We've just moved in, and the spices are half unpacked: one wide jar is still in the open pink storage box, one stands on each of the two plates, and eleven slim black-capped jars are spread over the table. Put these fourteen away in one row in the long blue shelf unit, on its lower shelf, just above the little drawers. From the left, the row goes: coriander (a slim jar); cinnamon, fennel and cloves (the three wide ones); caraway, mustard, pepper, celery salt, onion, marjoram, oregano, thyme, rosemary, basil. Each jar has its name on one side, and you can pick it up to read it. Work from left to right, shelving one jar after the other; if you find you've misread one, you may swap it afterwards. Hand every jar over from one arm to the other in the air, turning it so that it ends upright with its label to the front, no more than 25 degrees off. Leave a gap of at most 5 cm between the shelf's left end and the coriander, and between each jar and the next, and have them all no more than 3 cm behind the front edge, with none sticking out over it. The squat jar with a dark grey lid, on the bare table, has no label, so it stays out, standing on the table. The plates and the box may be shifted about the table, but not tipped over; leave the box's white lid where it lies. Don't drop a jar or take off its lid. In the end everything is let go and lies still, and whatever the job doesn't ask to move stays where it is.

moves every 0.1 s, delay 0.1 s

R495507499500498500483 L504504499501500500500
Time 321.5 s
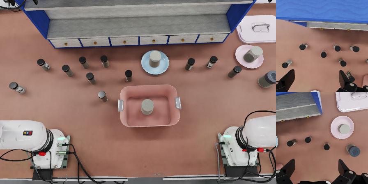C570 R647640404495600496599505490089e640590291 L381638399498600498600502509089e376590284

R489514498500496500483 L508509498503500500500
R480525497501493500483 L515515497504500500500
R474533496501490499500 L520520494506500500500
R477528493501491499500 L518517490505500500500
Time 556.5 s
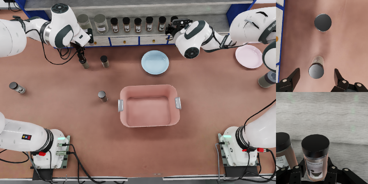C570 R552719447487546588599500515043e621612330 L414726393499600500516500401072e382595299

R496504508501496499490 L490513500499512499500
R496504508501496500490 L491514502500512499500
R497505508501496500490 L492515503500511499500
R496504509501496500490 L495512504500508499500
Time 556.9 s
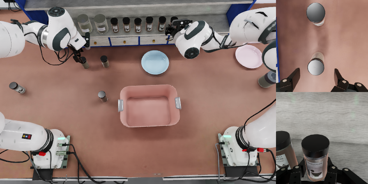C570 R552720446487546588599500515043e621612330 L411728393499600500506500400072e381595299

R497504509501496500490 L497511504499505499500
R497503509501496500490 L499511505499504499500
R497503509501496500490 L500511505500503499500
R497503509501496500490 L500512505500503499500
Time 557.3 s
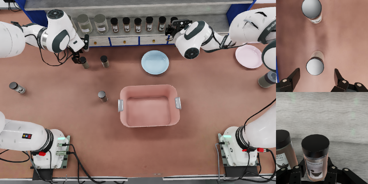C570 R552720447486547587599500515043e621612331 L409731392500600500502500400072e381595301

R497504508501496500490 L500513505500503499500
R497505507500497501490 L500512504499503500500
R497505505 L500509505
R497505502 L500506505
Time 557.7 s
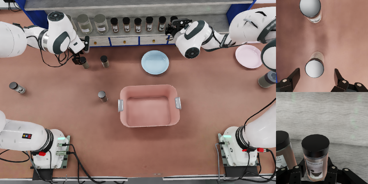C570 R551720448485545588599499517044e621613332 L409734392500600500501500400072e381596302

R497505501 L500504506
R498505500 L500503507
R498505500 L500502507
R498504500 L500502507
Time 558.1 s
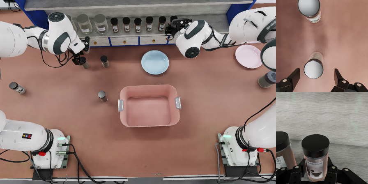C570 R551720449485545588598499518044e622613332 L409735392500600500501500400072e381596303

R498504500 L500502506
R498504499 L500502506
R499504499 L501501506
R499504499 L500500504
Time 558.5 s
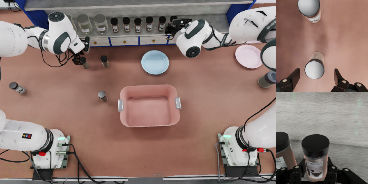C570 R551720449483545588598500518044e622614332 L409735393500600500500500400072e381597304

R499504499 L500500502
R499504498
R499504498
R499504498 L500499498
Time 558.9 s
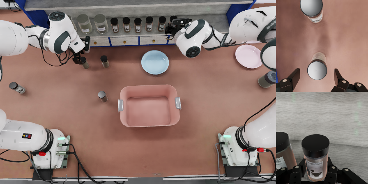C570 R551720449483545588598500518044e622614332 L409736394500600499499499400072e381597305

R499504498 L500499498
R499504498 L500499498
R499504498 L500499498
R499504498 L500499498
R499504498 L500499498
R499504498 L500499498
R499504498 L500499498
R499504498
R499504498
R499504498
R499504498
R500504498500500500519 L500504500
R500504498500500500519 L499510501
R501503499500500500519 L499514501
R502501499500500499515 L499518501
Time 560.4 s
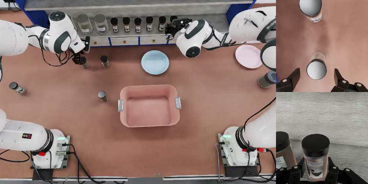C570 R551722449483546587598501519061e622614333 L409736394500600499499499400072e381597305

R504494498 L499519502
R505487498 L500518504
R506483494 L500514505
R508480490 L499510505503499499500
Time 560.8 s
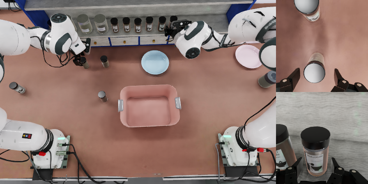C570 R551724448483547587598501519063e622615333 L409740393499600498498498400072e381598307

R508478486 L499507505503498499500
R509476482 L499506505502498499500
R510474478 L499506503
R512474474 L499506503
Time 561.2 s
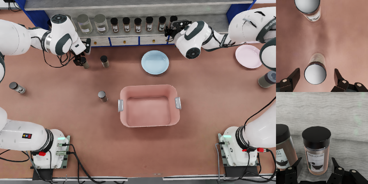C570 R551723447482547586598501519063e622614332 L409740394500600499498499400072e381598308

R514474472 L499506502
R515475470 L500505501
R515475472503502499500 L500503500501500500460
R515476474503502499500 L500501499501500500460
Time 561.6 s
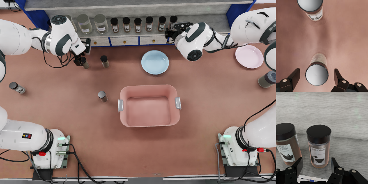C570 R551722441482548586598502520063e622610329 L409742394500600500499500400070e381599308

R514475473503502499500 L500499499500500500460
R513475471504502498500 L500499499500500500460
R509475465504501498500 L500491499500498500460
R506475461504501498500 L500483499500495500460
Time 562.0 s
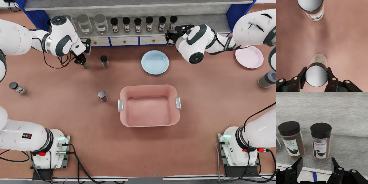C570 R551720435481549585598502521063e623607325 L409742394500600500500500400045e381599308

R500476459504501498510 L500468499500490500460
R496477458504501498510 L501454498500486500490
R499478467504503498509 L501456497499489500490
R497480468504503498500 L507451496499486500490
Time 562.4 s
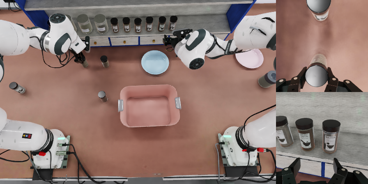C570 R547719427478548585597502524072e622604321 L408737395500600501509501400045e381597305

R495481469504503498500 L514449496499483499490
R497482471504503498500 L518456496498484498490
R494482468504503498500 L527455495498482497490
R492482465504503498500 L533456494498479497490
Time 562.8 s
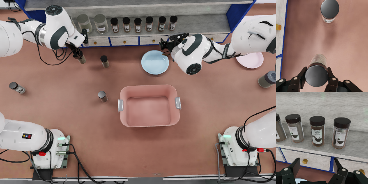C570 R540718419476548584596502527072e620603318 L409724395498600502526503404045e381594298

R488482462504502498500 L542459494498476497490
R486481459504502498500 L548461493498474497490
R487481460504502497500 L554467493498474497490
R489482461504502497500 L556473493497475496490
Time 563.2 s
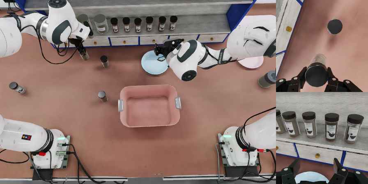C570 R532718411473548584596504529072e618602316 L418716395497600503547504412045e382593294

R498482471504503496500 L544480494497482496490
R500483472504503496500 L545486494497483496490
R500483472504502495500 L548490495497481497490
R502484475504502495500 L545492496496484497490
